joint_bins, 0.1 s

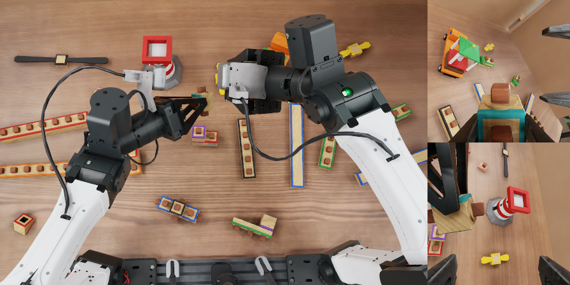R joints 23 85 84 -44 -28 -65, 342 -26 293, 40 67 -62, 86 -6 50, 62. L joints -17 68 42 6 38 -35, 318 44 254, 53 -80 -28, -44 -54 72, 31. Camera 27 25 885, 31 -2 -95, -3 -100 1

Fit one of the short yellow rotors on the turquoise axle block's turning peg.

125 138 135 127 139 148 165 128 128 128 128 128 128 0
